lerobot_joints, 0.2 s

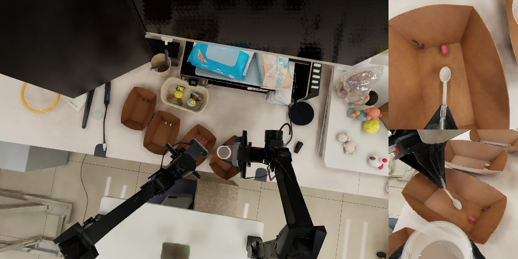R joints 2 115 72 -48 -66 -93, 344 -129 86, -7 91 -40, 100 7 0, 49. L joints -45 107 66 -15 -6 -7, 325 -7 52, 43 -32 -84, -60 -80 -1, 3. Camera 361 -15 938, 6 1 -100, 14 -99 0
{"right_j1.pos": 2.2, "right_j2.pos": 115.5, "right_j3.pos": 72.1, "right_j4.pos": -47.8, "right_j5.pos": -66.0, "right_j6.pos": -93.0, "right_grip.pos": 55, "left_j1.pos": -45.0, "left_j2.pos": 106.6, "left_j3.pos": 65.6, "left_j4.pos": -15.4, "left_j5.pos": -6.0, "left_j6.pos": -6.8, "left_grip.pos": 3}

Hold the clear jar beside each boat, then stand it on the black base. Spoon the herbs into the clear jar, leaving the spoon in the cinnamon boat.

{"right_j1.pos": 2.2, "right_j2.pos": 115.4, "right_j3.pos": 72.1, "right_j4.pos": -49.3, "right_j5.pos": -67.4, "right_j6.pos": -93.2, "right_grip.pos": 9, "left_j1.pos": -45.0, "left_j2.pos": 106.6, "left_j3.pos": 65.6, "left_j4.pos": -15.4, "left_j5.pos": -6.0, "left_j6.pos": -6.8, "left_grip.pos": 0}
